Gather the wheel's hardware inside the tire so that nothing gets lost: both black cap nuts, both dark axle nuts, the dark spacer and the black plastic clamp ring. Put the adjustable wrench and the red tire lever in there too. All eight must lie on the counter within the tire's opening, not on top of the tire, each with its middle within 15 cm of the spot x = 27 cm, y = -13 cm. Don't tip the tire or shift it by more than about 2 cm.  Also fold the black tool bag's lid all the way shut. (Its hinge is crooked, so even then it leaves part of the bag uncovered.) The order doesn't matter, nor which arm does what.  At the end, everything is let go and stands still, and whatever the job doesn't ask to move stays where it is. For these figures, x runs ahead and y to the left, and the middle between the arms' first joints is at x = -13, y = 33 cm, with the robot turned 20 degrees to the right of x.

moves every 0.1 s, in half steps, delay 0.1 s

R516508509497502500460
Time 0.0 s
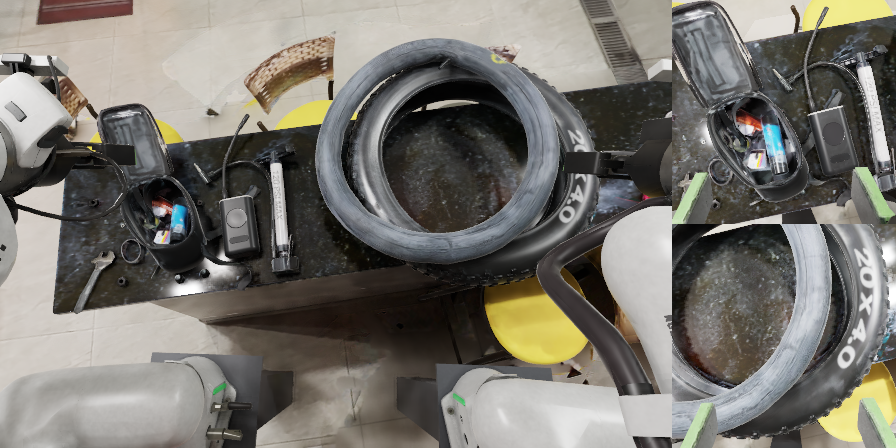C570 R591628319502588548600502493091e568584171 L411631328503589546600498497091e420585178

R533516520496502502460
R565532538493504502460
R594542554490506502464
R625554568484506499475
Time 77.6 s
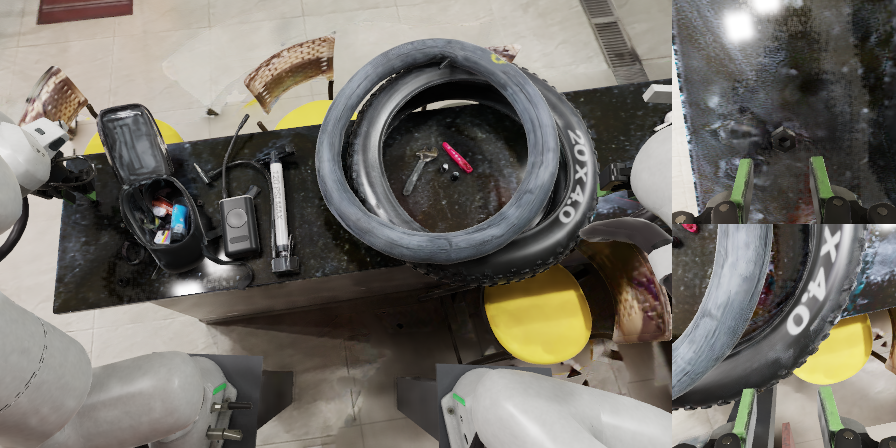C570 R613652319501599517600500494044e567564198 L349713346499600499598501518042e403570279

L500534508
L499528510
L499524510
L496524510
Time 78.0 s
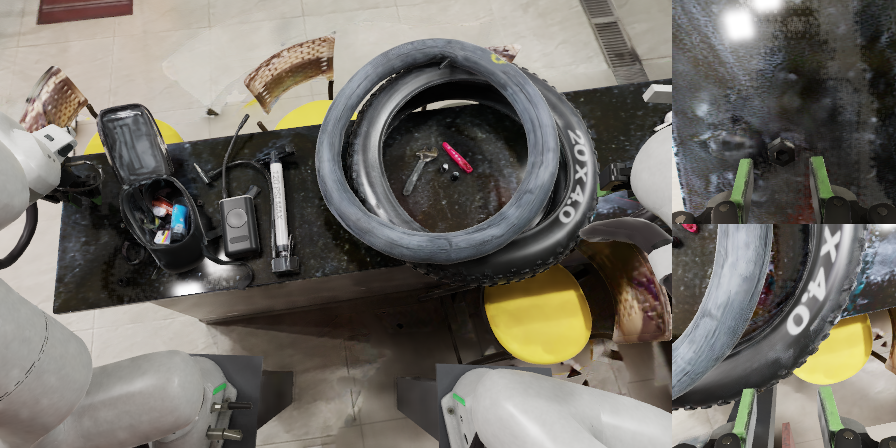C570 R613652319501599517600500494044e567564198 L349718346499600499598501518042e402572282

L496522510
L498522511
L498522511
L496518513
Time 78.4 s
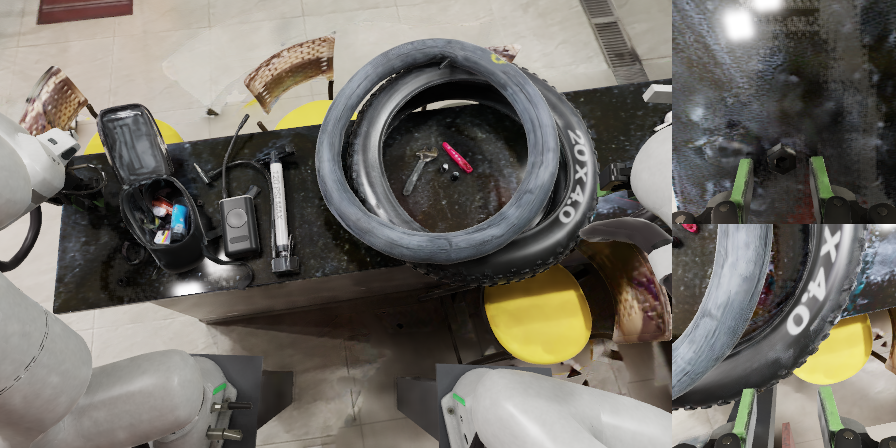C570 R613652319501599517600500494044e567564198 L349721346499600499598501518042e402573283

L496514513
L496508513
L496506516
L496504516
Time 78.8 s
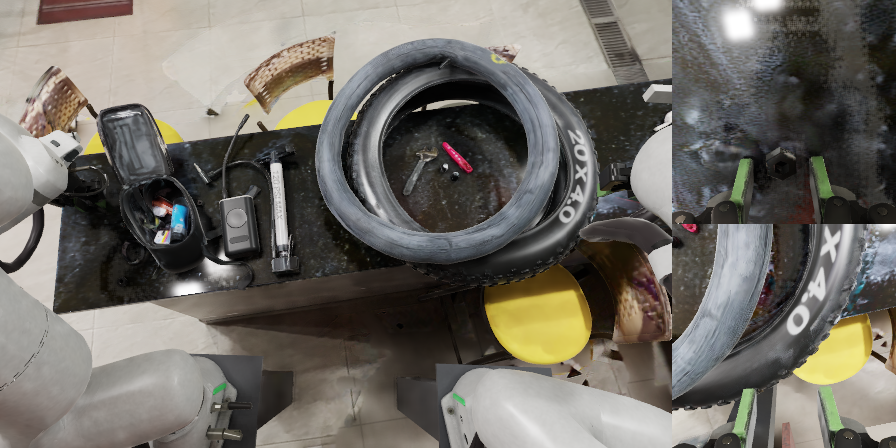C570 R613652319501599517600500494044e567564198 L349722345499600499598501518042e401574284

L496504516
L496504513
L499504507
L500504503
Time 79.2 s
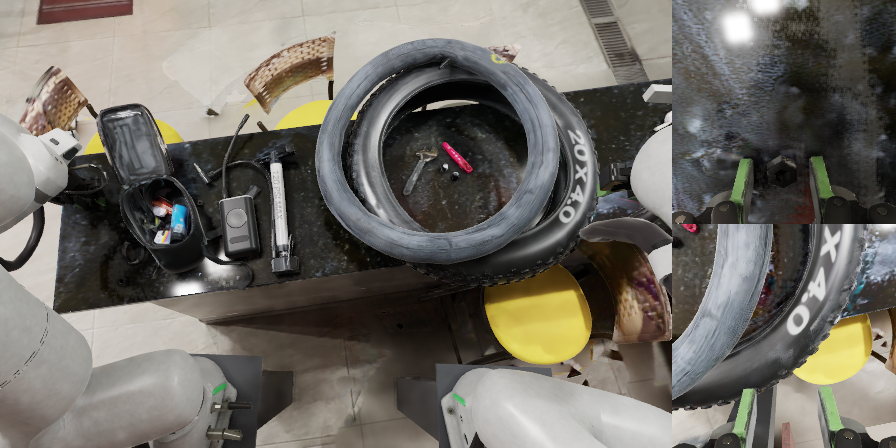C570 R613652319501599517600500494044e567564198 L349722347499600500598501519042e401574285

hold
hold
hold
hold
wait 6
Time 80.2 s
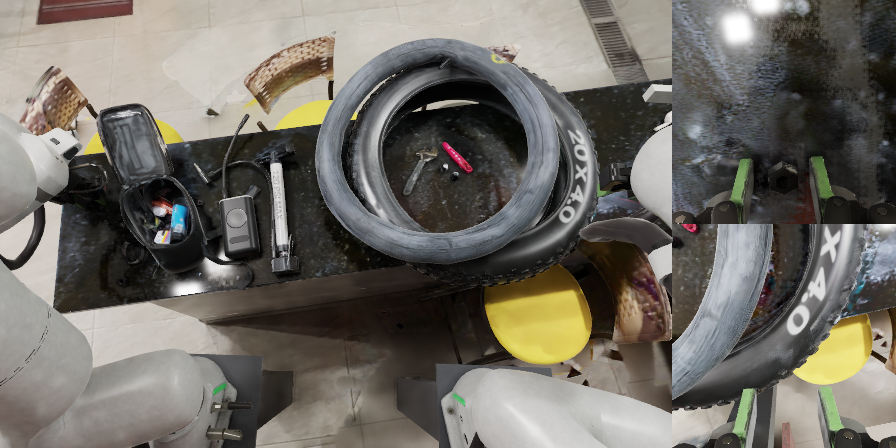C570 R613652319501599517600500494044e567564198 L349723348499600500598501519042e401575286

hold
L501498499501500499460
L501496499501500499460
L500496497500500500462
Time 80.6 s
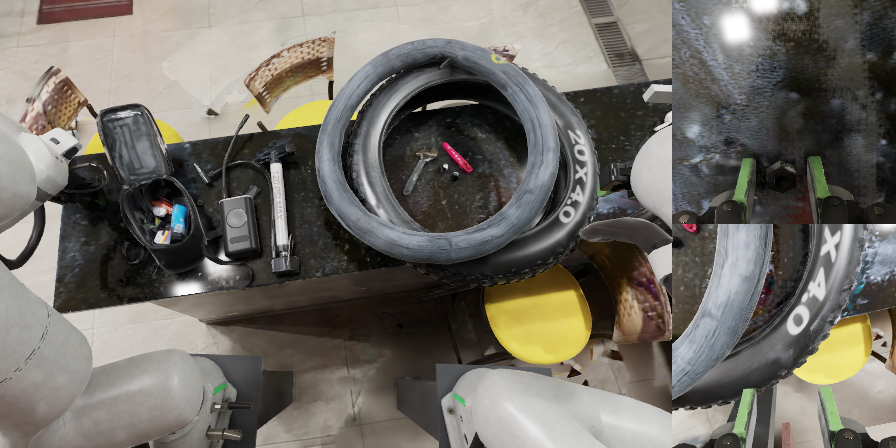C570 R613652319501599517600500494044e567564198 L349723348500600500598500519034e401575286

L501498499500500500472
L504500498500500500481
L504500498500500500482
L506484500500500500482
L506470500
L510432504
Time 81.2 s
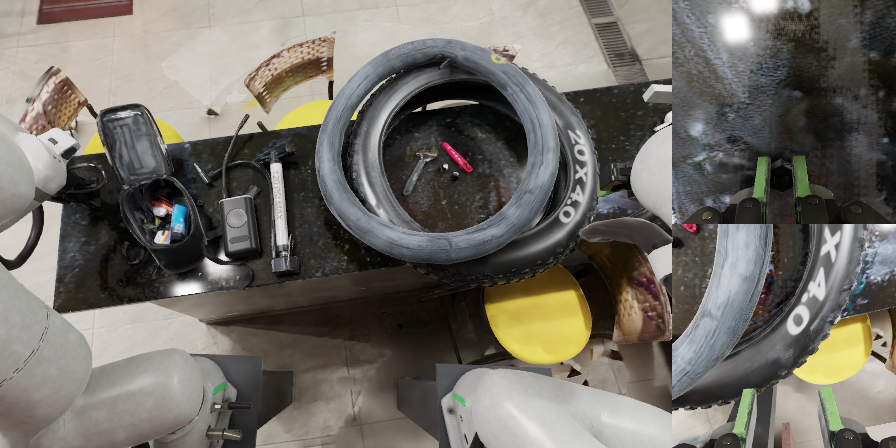C570 R613652319501599517600500494044e567564198 L349722347500600500598500519019e401574285

L514396505
L532358513500502503490
L547334516
L575332522500502503490
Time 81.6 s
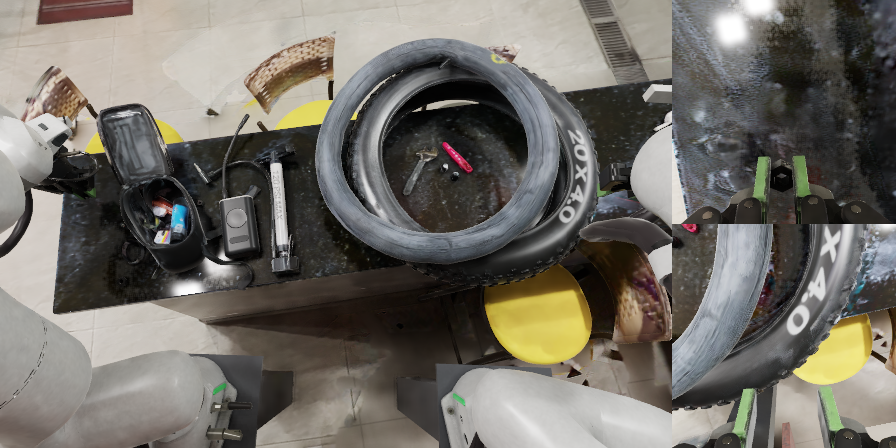C570 R613652319501599517600500494044e567564198 L352710350502600500599499516019e404569278

L593338526500502503490
L612358532500504503490
L622376536500504506490
L633394541500506506490
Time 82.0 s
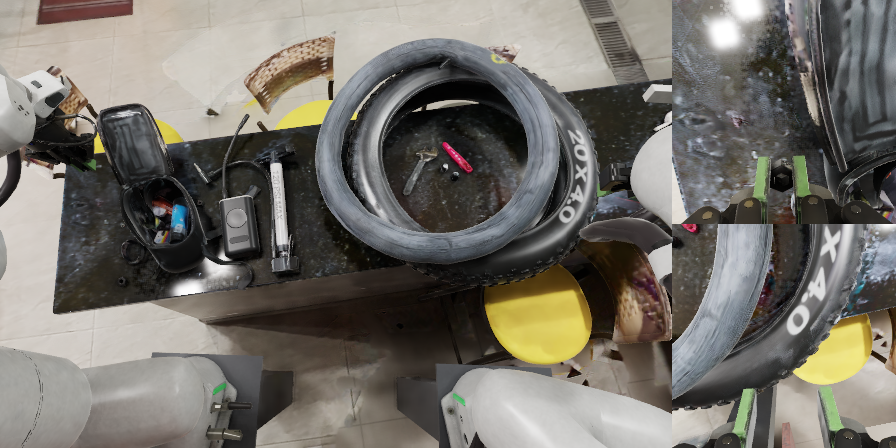C570 R613652319501599517600500494044e567564198 L366686355503600500599497511019e410562263

L639408546500506506490
L644422548500506506490
L645432549499506507490
L646442547499508507490
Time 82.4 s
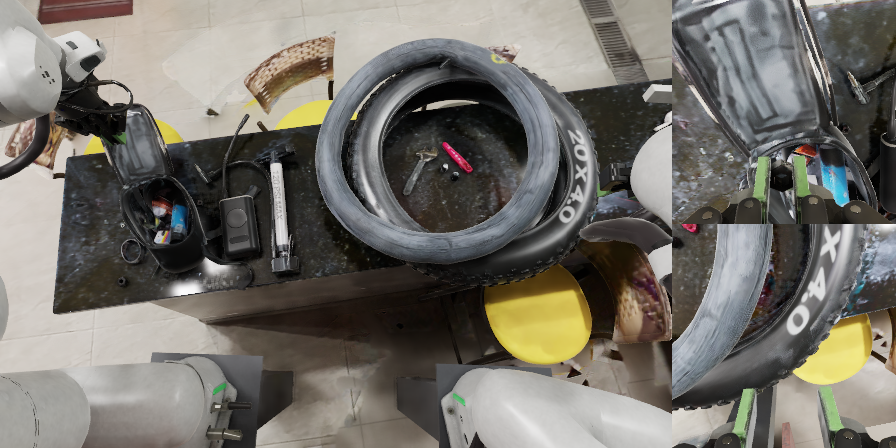C570 R613652319501599517600500494044e567564198 L390673362503600500600497505019e415559256

L648450549499508507490
L652460547500508506490
L653466546500508506490
L656476546500508506490
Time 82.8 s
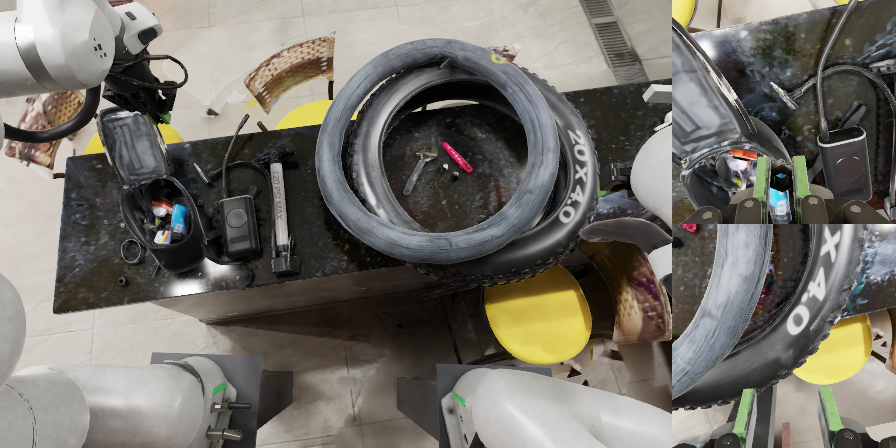C570 R613652319501599517600500494044e567564198 L415665368502600500600498497019e419559255

L659486545500508506490
L663496544500508506490
L665502542499508504490
L667510539499508504490
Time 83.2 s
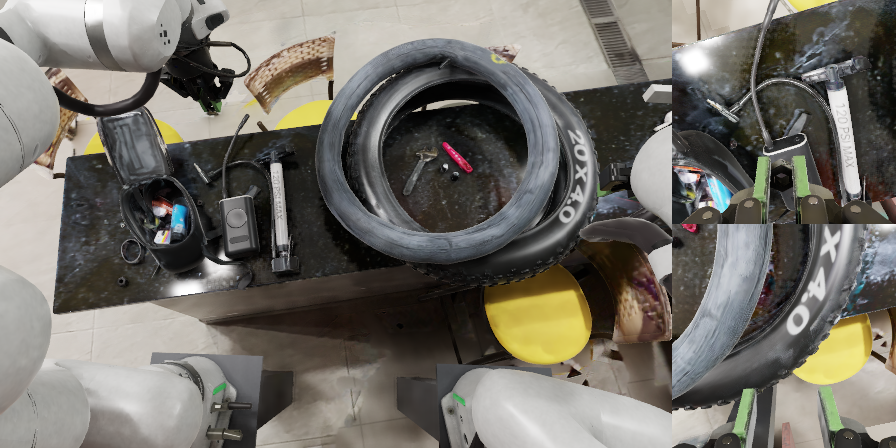C570 R613652319501599517600500494044e567564198 L442662372502600500599498488019e423560258

L667514537500508503490
L668522532502508504490
L670526528502508504490
L669534522502510504490
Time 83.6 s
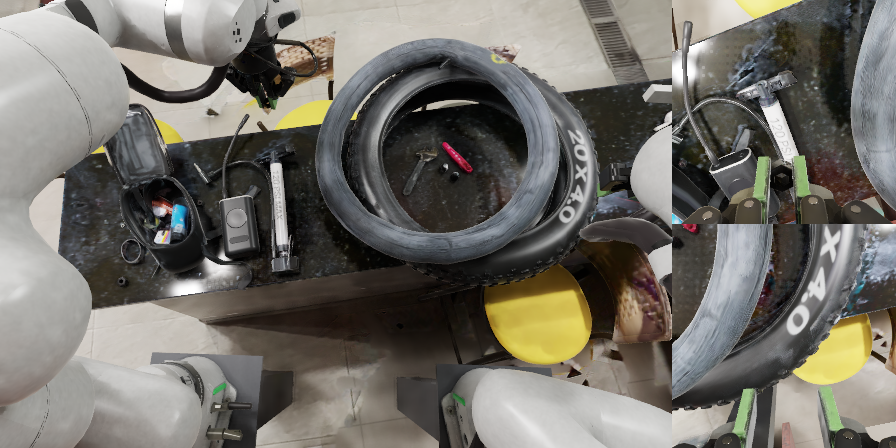C570 R613652319501599517600500494044e567564198 L469663373502600499598498480019e428562265

L668538521503510506490
L666546517503510506490
L666552514503510506490
L666560508503510506490
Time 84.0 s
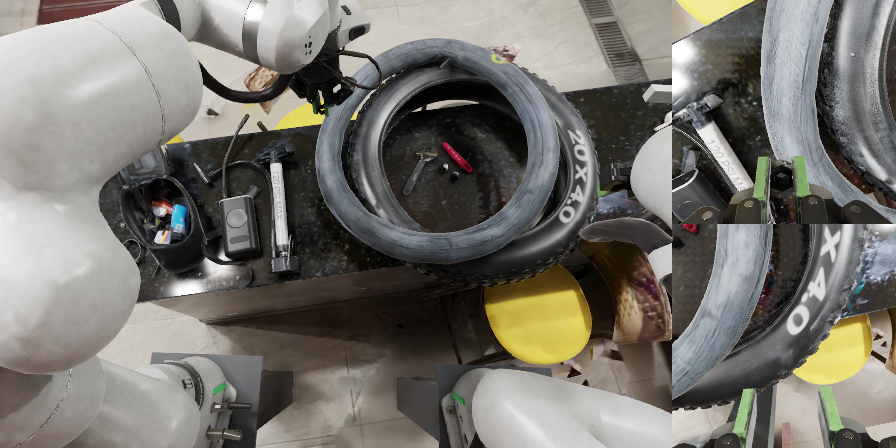C570 R613652319501599517600500494044e567564198 L495668371502600498596498471019e436567273

L664568504504508504490
L664576499504508504490
L663584497506508503490
L660594494506508503490
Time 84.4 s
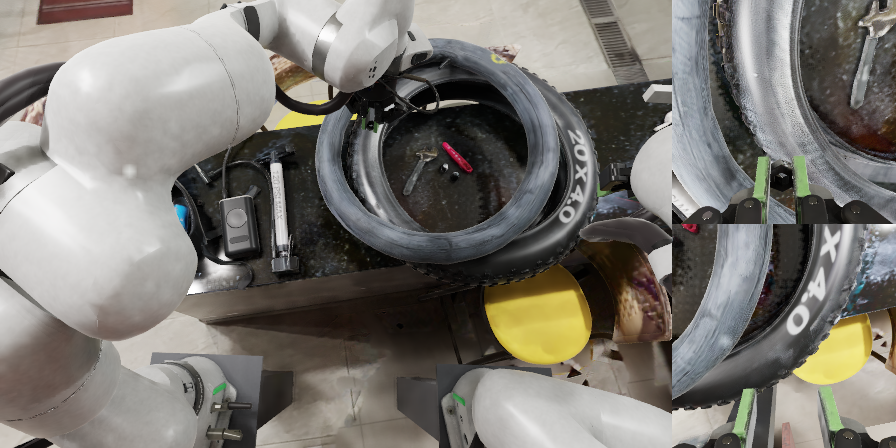C570 R613652319501599517600500494044e567564198 L519677366501600497593498463019e446574280

L658602493507508501490
L648616492508508500490
L643626492508506500490
L623632496508504500490
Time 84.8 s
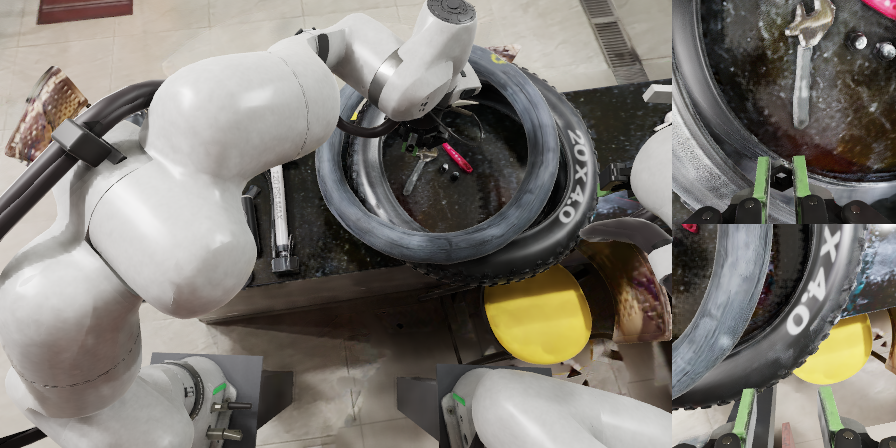C570 R613652319501599517600500494044e567564198 L542693359499600496589499455019e458585287

L608634498510502498490
L582624508510500498490
L562612516510498498490
L543586524510498498490
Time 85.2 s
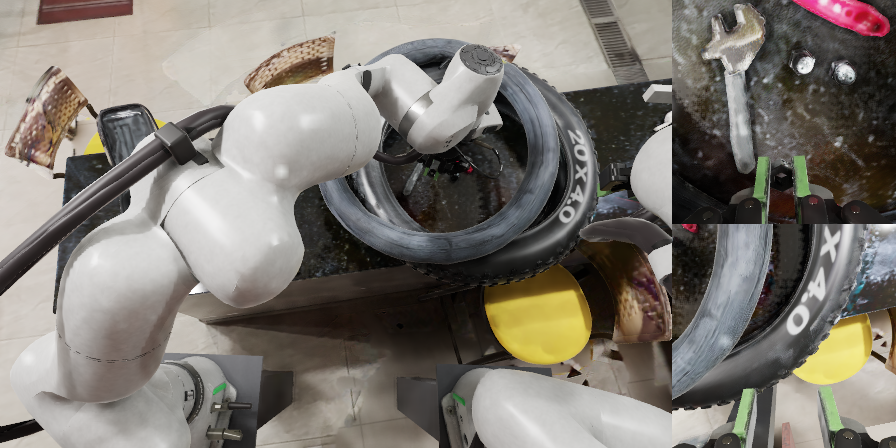C570 R613652319501599517600500494044e567564198 L553709354499600495588499452019e466596290

L531568528510496498490
L522548529511496500490
L518538528511496500490
L518528525513496498490
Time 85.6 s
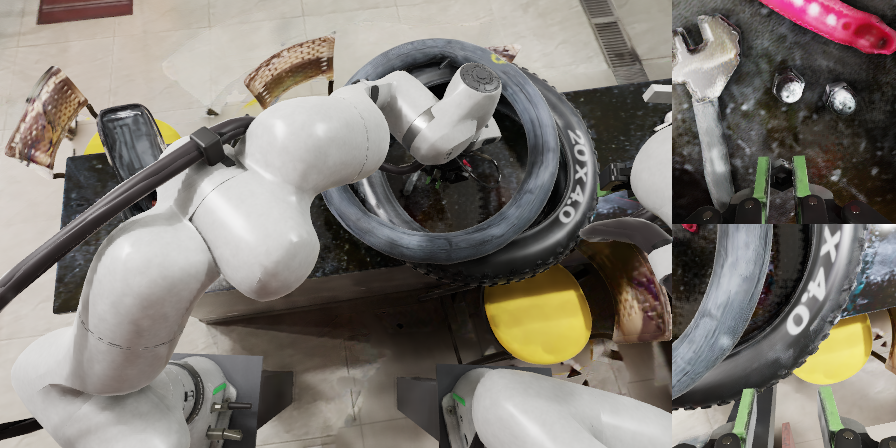C570 R613652319501599517600500494044e567564198 L556718354499600495587498451019e469602292

L517524523513496498490
L515520522511496500490
L512518522511496500490
L512516522511496500490
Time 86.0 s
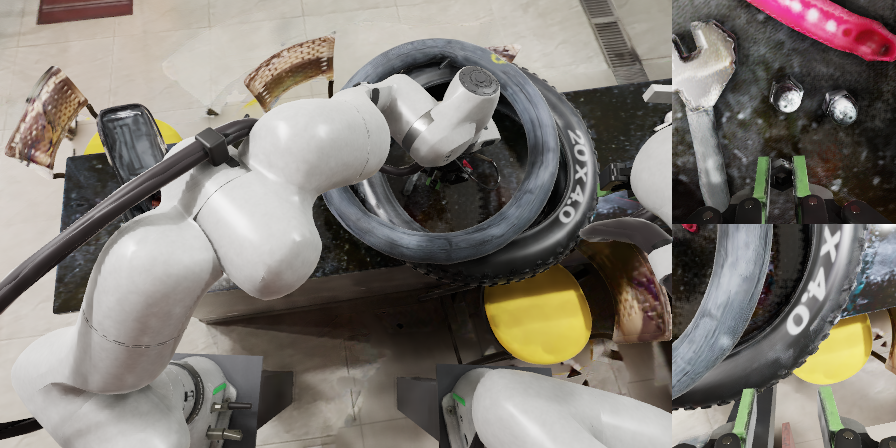C570 R613652319501599517600500494044e567564198 L557720354500600495587498451019e470604293

L512514522511496500490
L512514522511496500490
L512514522511496500490
L511512518508496500490
L509510511506496500490
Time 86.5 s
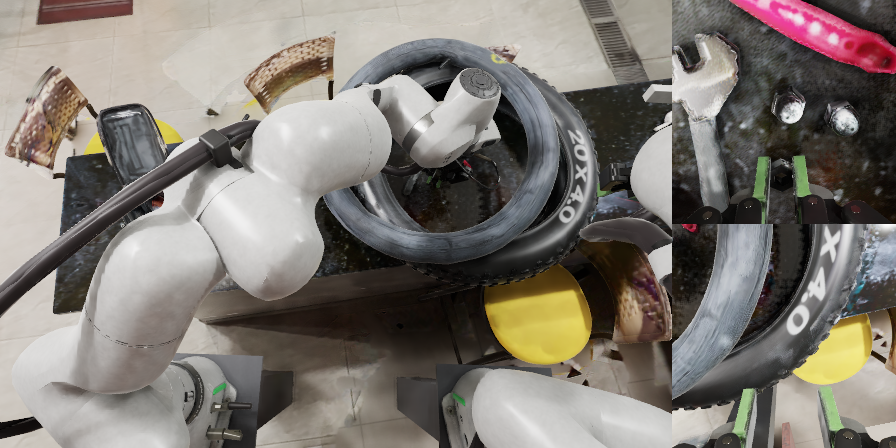C570 R613652319501599517600500494044e567564198 L557721356500600498588499452019e470604293

L505504507
L502500504
hold
hold
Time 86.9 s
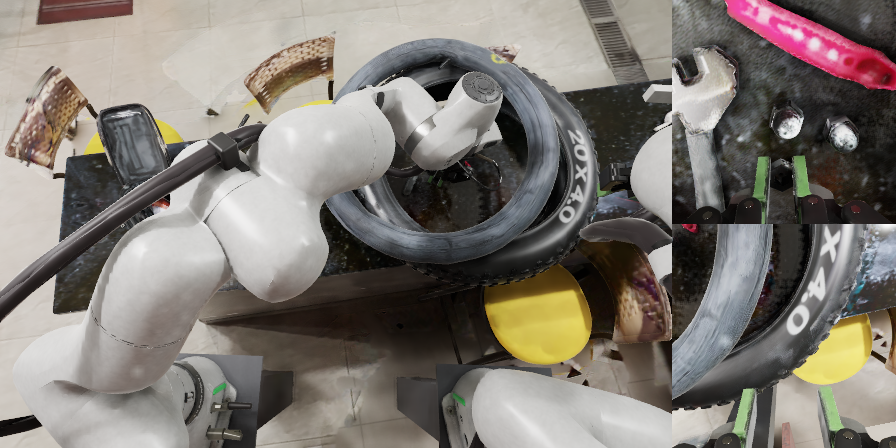C570 R613652319501599517600500494044e567564198 L559722357500600500588500453019e471606293

hold
L497500497
L497500497
L497500497
L497500497
L497500497
L497500497
L497500497
L497500497
L497500497
L497500497
L497500497
L497500497
L497500497499500501523
L497500497499500501523
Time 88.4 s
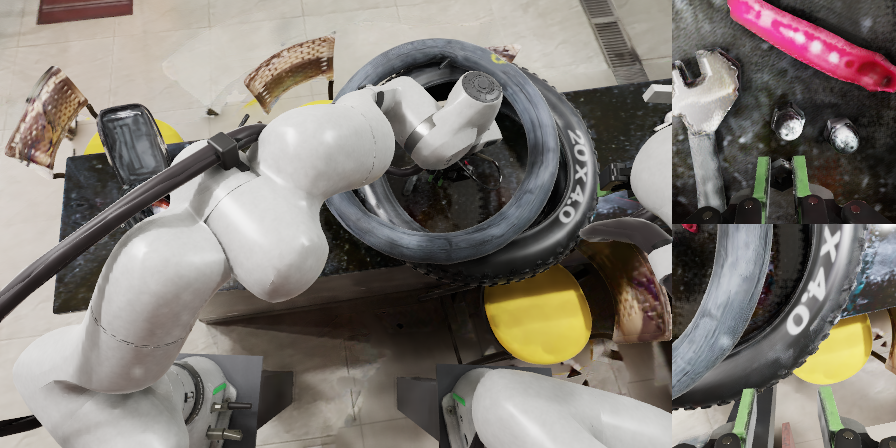C570 R613652319501599517600500494044e567564198 L558722358500600500588500453019e471606293

L497498497500500500523
L497498497500500500514
L497498497500500500505
hold
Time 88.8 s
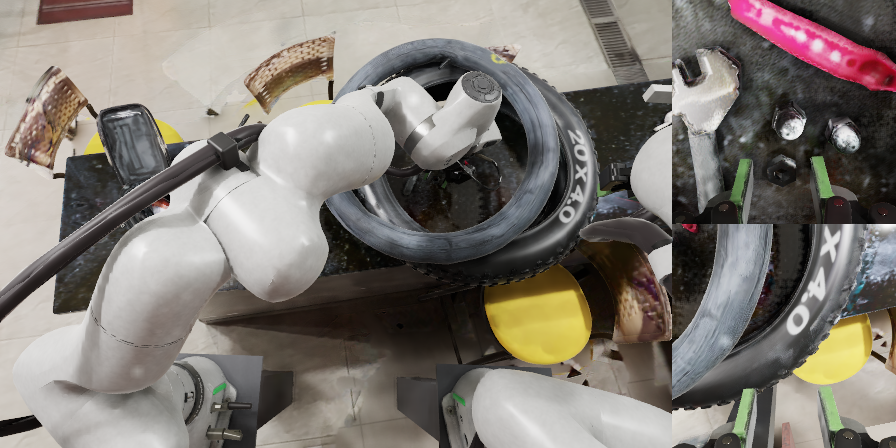C570 R613652319501599517600500494044e567564198 L558722358500600500588500453042e471606293

hold
hold
hold
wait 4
L500478500
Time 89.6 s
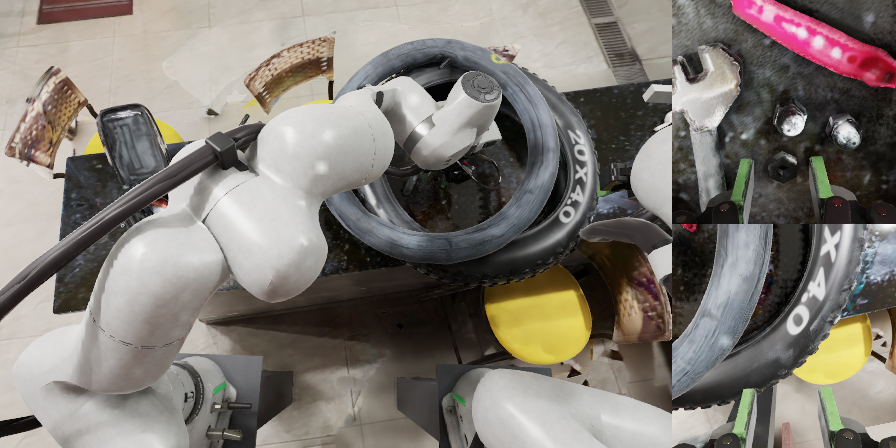C570 R613652319501599517600500494044e567564198 L558722357500600500588500453041e471605292

L500458500
L489418498500496500500
L477386495497494500500
L446360488493488502500
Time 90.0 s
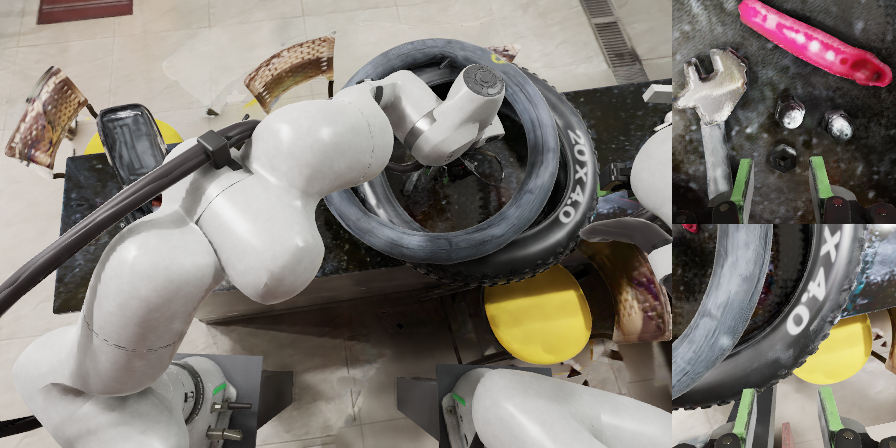C570 R613652319501599517600500494044e567564198 L558716358501600501589500454041e469601291

L423344484492482500500
L391352476492476500500
L370362470490472499500
L350384460489466500500
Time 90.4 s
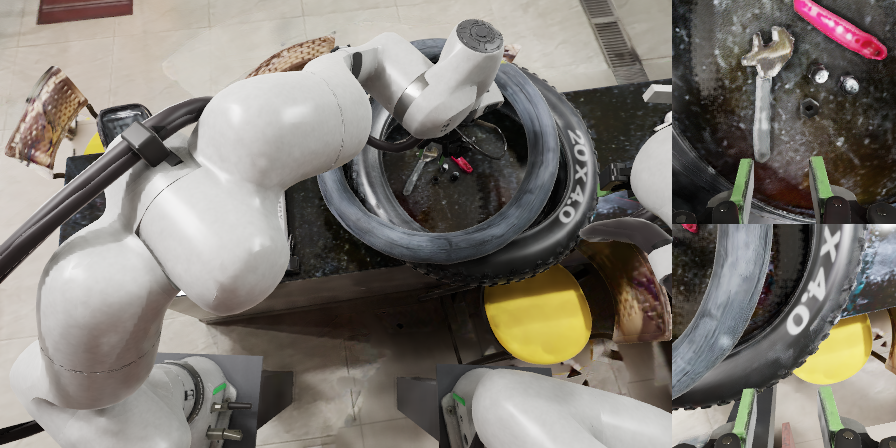C570 R613652319501599517600500494044e567564198 L548694360501600500592499462041e461587286

L338400455489464500500
L331418451489462500500
L328428448489460498500
L325440445489460498500
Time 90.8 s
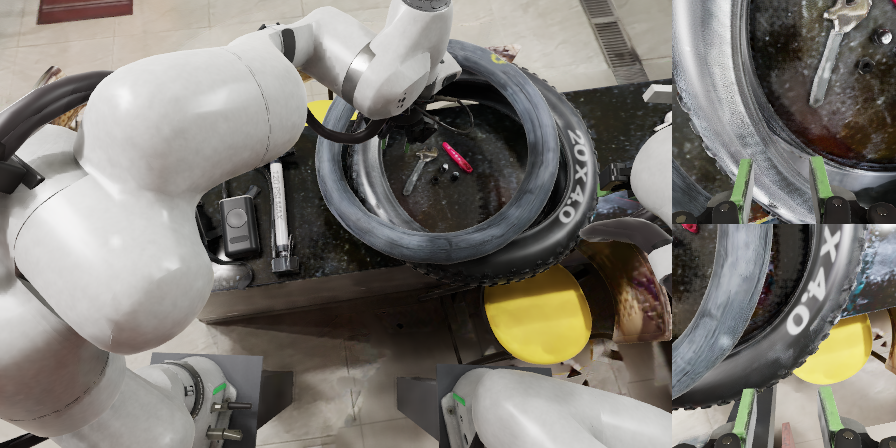C570 R613652319501599517600500494044e567564198 L525679357502600496598498479041e447572276

L323446444490458496500
L325454443491458498500
L327460440491460498500
L332466438493460496500
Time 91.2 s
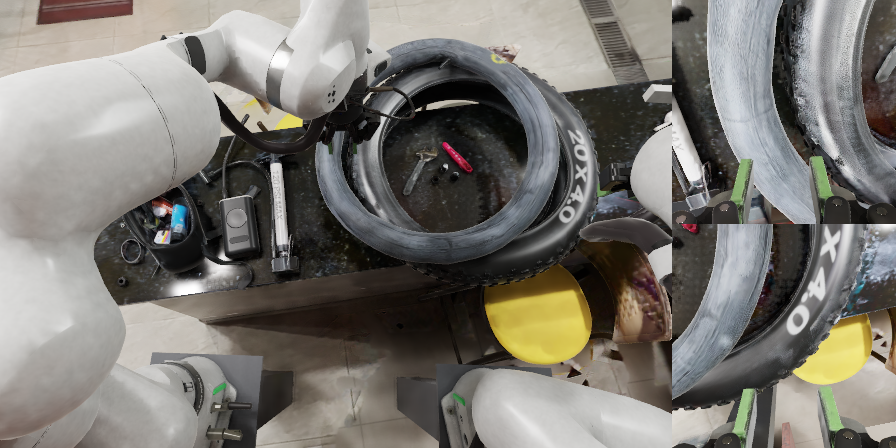C570 R613652319501599517600500494044e567564198 L498672351503600493600497500041e434563263

L335470438491460495500
L337476435493460493500
L339480436493460493500
L343486435493462493500
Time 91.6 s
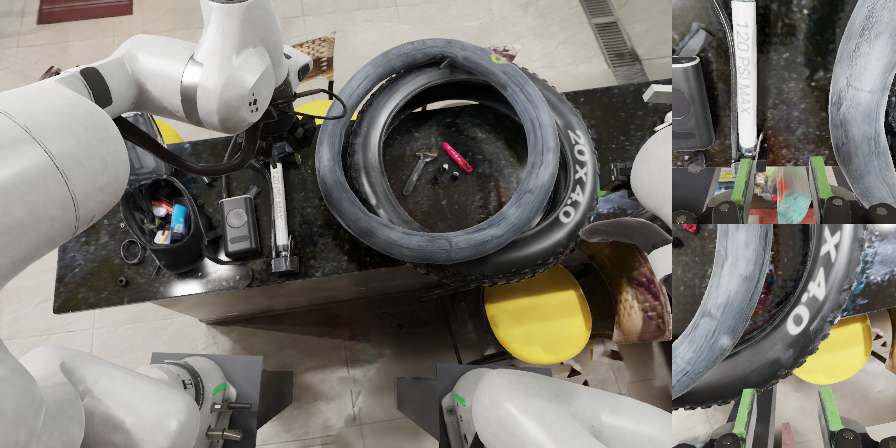C570 R613652319501599517600500494044e567564198 L467670342505599489597498524041e424558246

L346490435493462493500
L349494434494462492500
L349498434495464493500
L347502436495466493500
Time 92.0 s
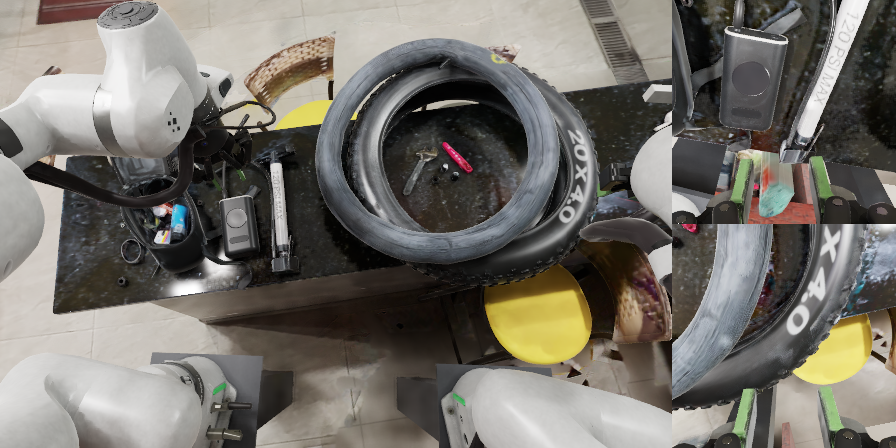C570 R613652319501599517600500494044e567564198 L444671334509599487591498542041e418558234

L344506436497468494500
L346512437497470494500
L346518437497472494500
L349526437496474496500
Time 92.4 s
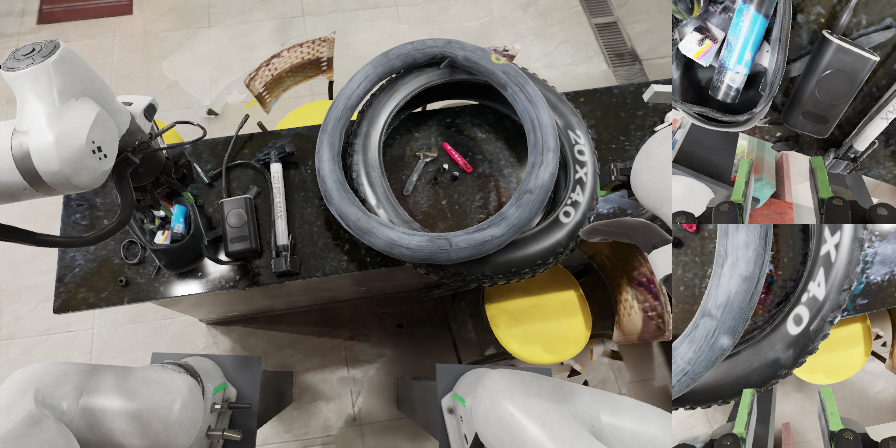C570 R613652319501599517600500494044e567564198 L419675323513598486580498560041e415559224

L350530439497474497500
L350542441497474497500
L352550446500474497500
L358566451500476497500
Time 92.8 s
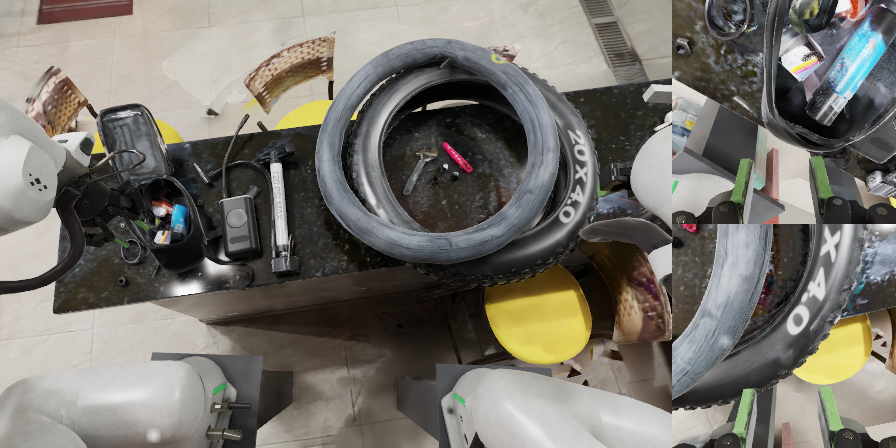C570 R613652319501599517600500494044e567564198 L397682311517597484569500573041e415560221

L363580454500478497500
L384590464499484499500
L398596472499488501500
L423592484497494503500
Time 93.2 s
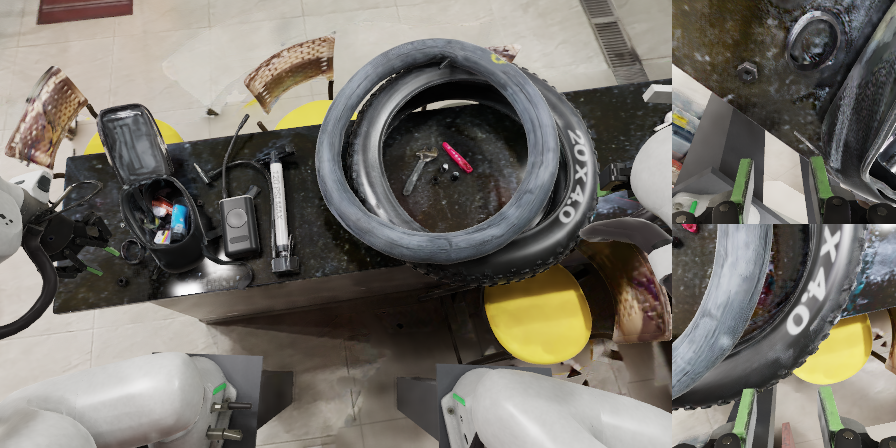C570 R613652319501599517600500494044e567564198 L380693301521597487558498582041e414559225

L440586491
L458566502
L468550511
L472530518
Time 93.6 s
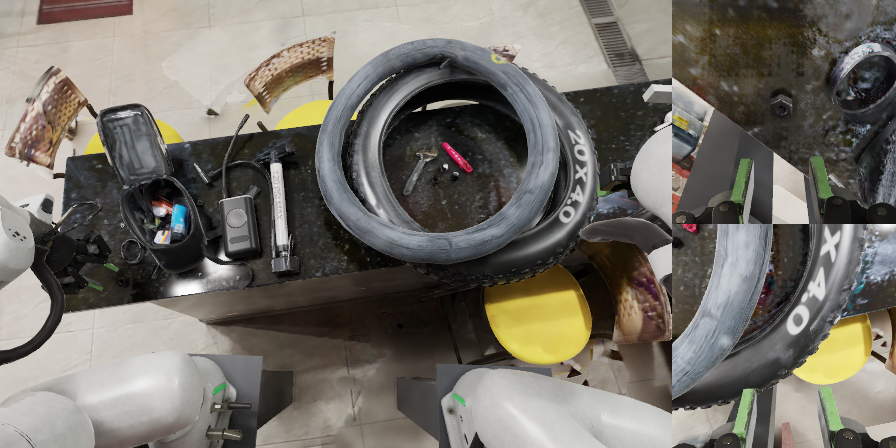C570 R613652319501599517600500494044e567564198 L375706297520597486555501584041e410558237

L475514521
L476504524
L477498525
L477496525
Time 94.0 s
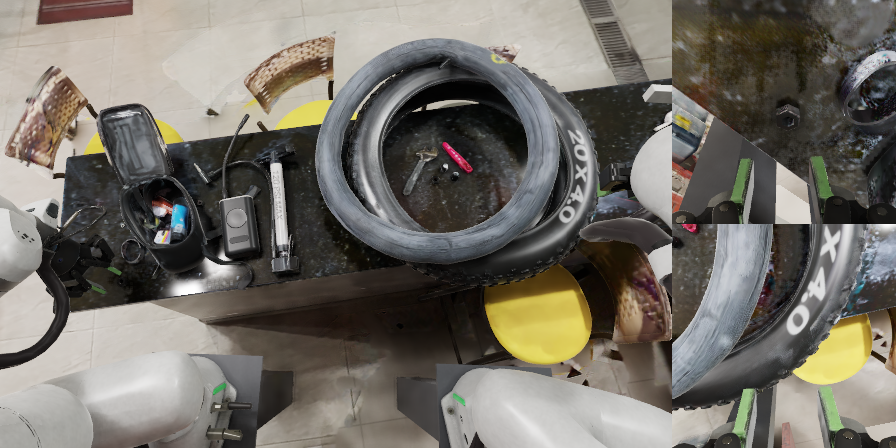C570 R613652319501599517600500494044e567564198 L375709296520597485555502584041e409558241

L477496525
L478498521
L482498516
L489500509
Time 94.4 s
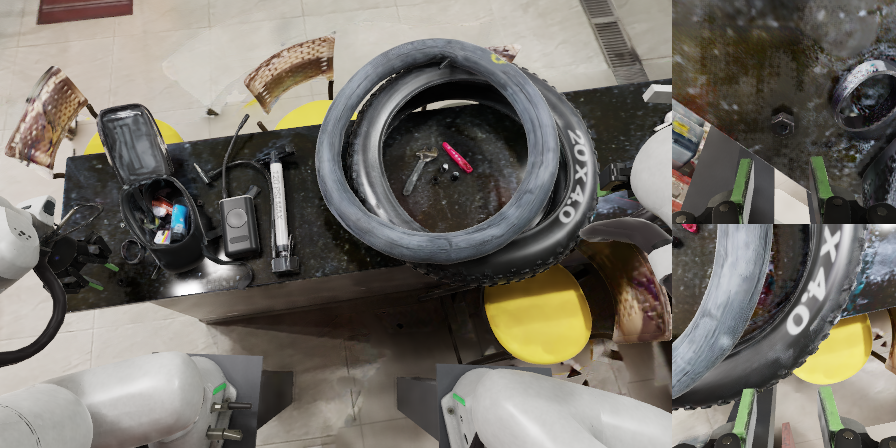C570 R613652319501599517600500494044e567564198 L373708298520597487556500583041e409558242

L494502503
hold
hold
hold
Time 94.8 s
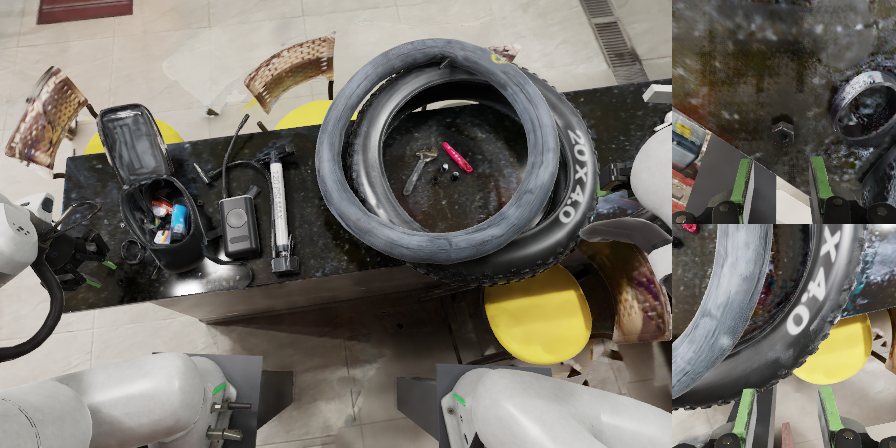C570 R613652319501599517600500494044e567564198 L371709299520597486557500582041e408558244

hold
hold
hold
hold
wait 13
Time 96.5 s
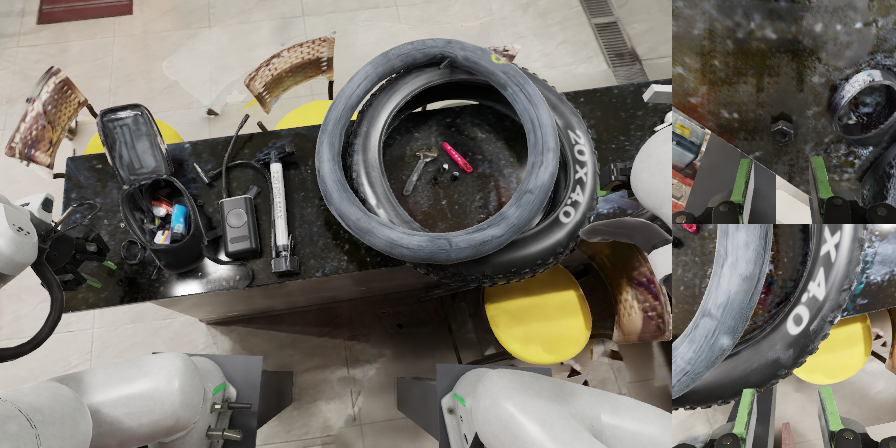C570 R613652319501599517600500494044e567564198 L372708299520597486556500583041e408558244

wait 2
L500506500
L501512499
L506524497
L506536497
L504548496
L503554497
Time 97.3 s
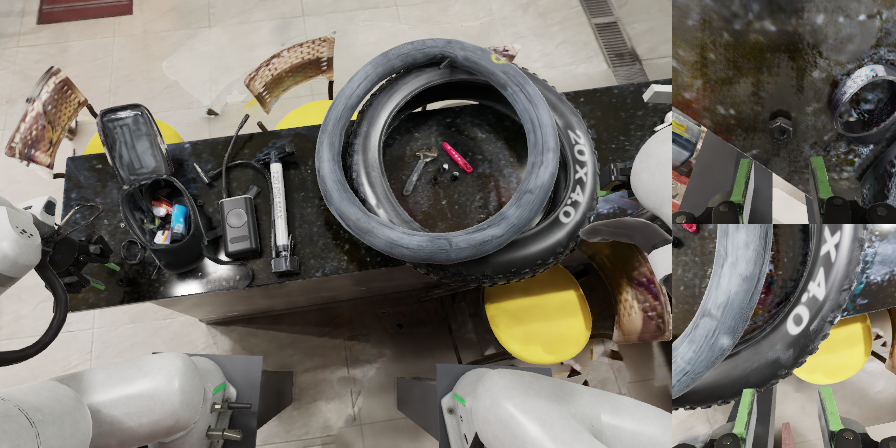C570 R613652319501599517600500494044e567564198 L373711298521597487555499583041e408559245

L500548500
L499544501
L497540503
L497536503
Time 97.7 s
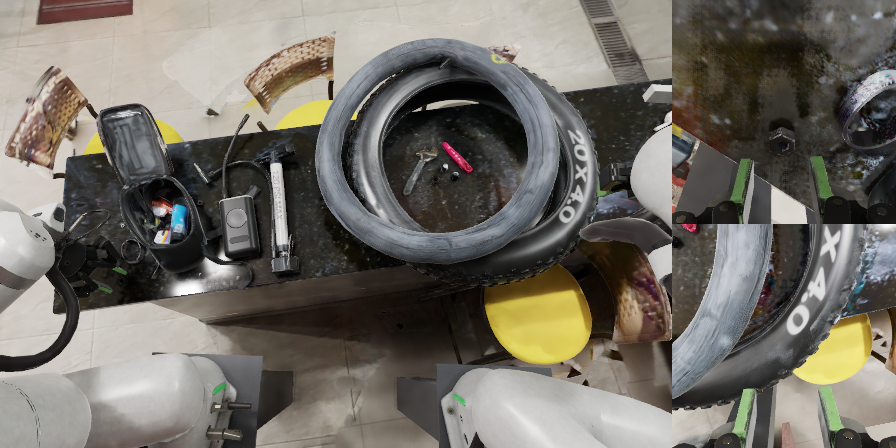C570 R613652319501599517600500494044e567564198 L374715297522597487555499584041e407559250

L497530503
L497528503
L499530504
L499528504
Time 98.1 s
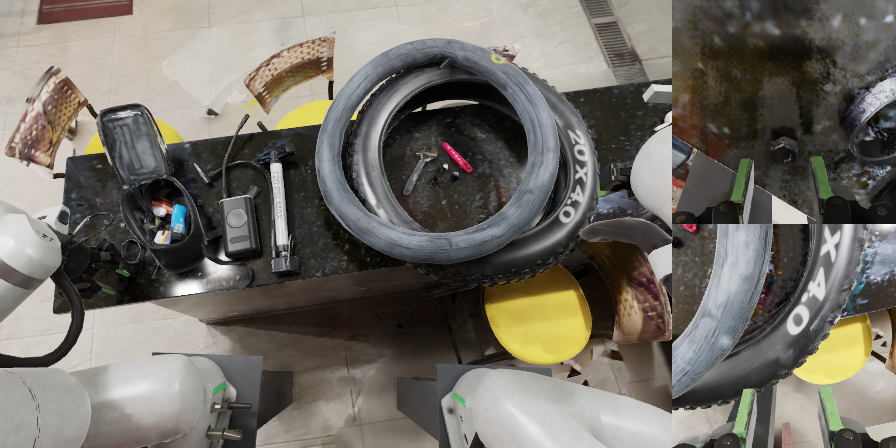C570 R613652319501599517600500494044e567564198 L375718297522597487555499584041e406560254

L499526504
L499524504
L500520506
L500518506
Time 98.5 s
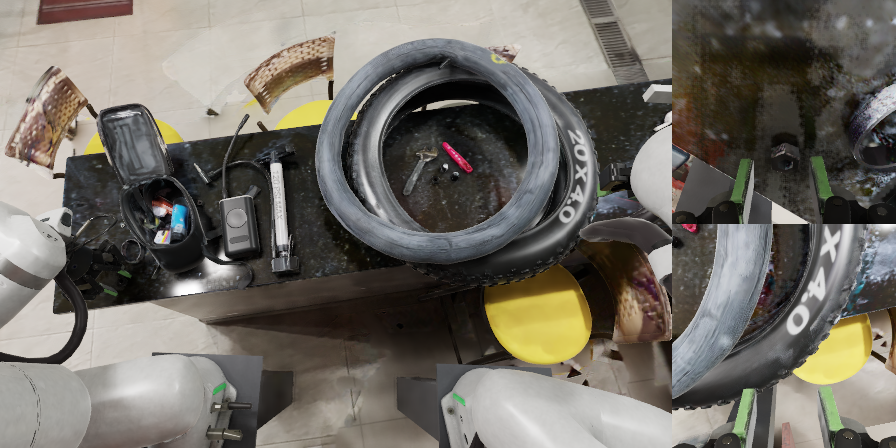C570 R613652319501599517600500494044e567564198 L375720297522597487555499584041e406560256

L499516507
L497514506
L497514506
L497512506
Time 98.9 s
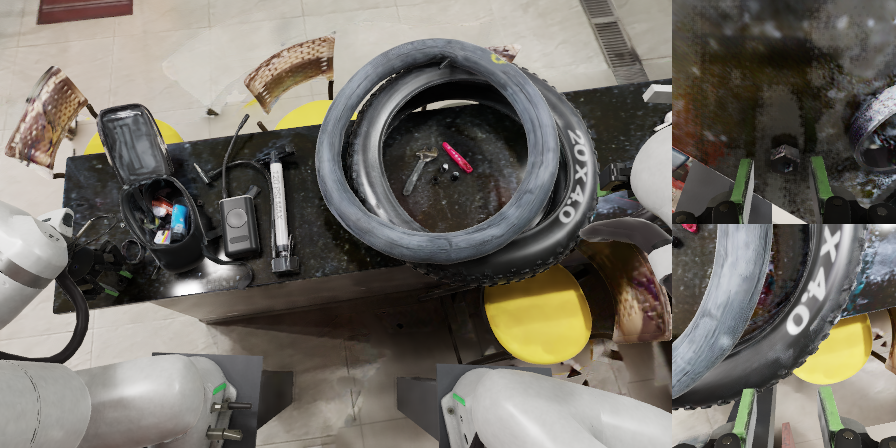C570 R613652319501599517600500494044e567564198 L375720297522597487555499584041e406561257

L499512504
L499508504
L497506503
L497502503
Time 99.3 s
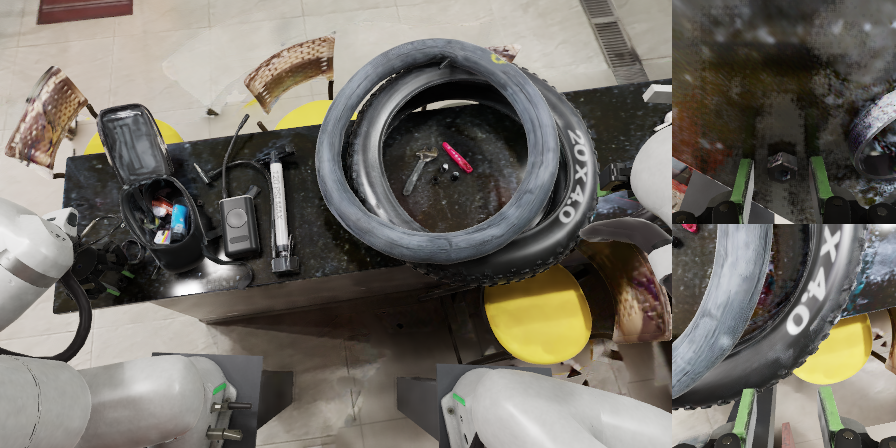C570 R613652319501599517600500494044e567564198 L375722297520597486556500583041e406561259

L497498503
L497496503
L497496503
L497496503
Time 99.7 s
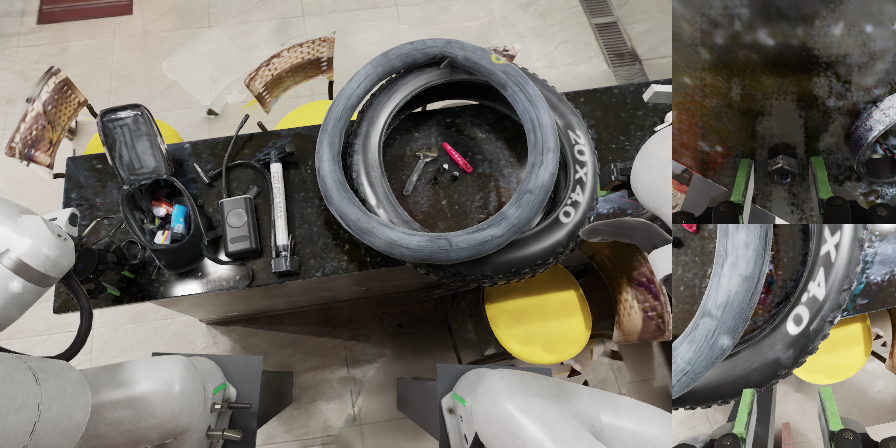C570 R613652319501599517600500494044e567564198 L375722297520597486557500582041e406561260

hold
hold
hold
hold
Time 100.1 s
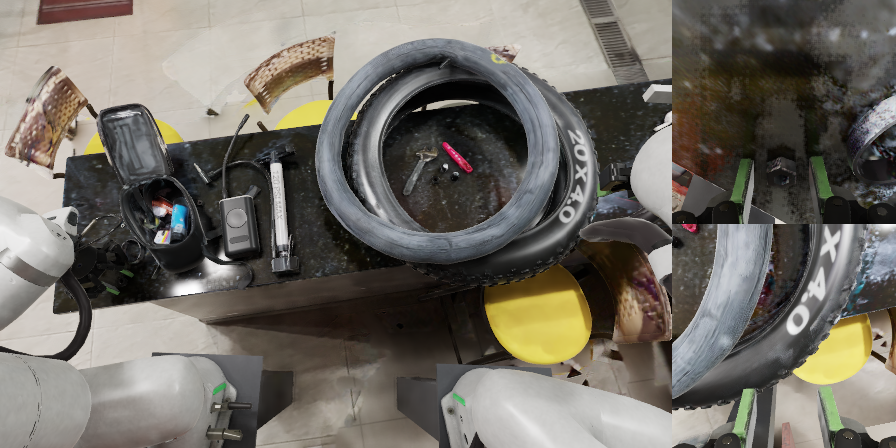C570 R613652319501599517600500494044e567564198 L374722298519597487557500582041e406561260

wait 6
L501498499499498499460
L501498499500498500460
L500498500500498500462
L500498500500498500472
